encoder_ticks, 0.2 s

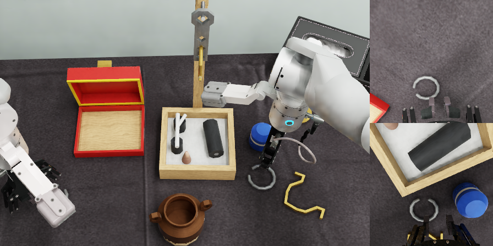R joints 90 17 -120 -51 52 48 48, 542 -149 42, 1 3 -100, 91 -41 0, 30. L joints -94 46 119 -77 -3 -17 -63, 454 290 51, -2 -2 -100, -71 71 0, 17. Camera 89 13 838, 56 0 -83, 1 -100 0
3067,2240,687,1470,2641,2589,2596,30,982,2571,3407,1167,2018,1849,1332,17

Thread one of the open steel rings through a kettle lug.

3033,2224,684,1503,2637,2560,2586,17,982,2571,3407,1167,2018,1849,1332,17
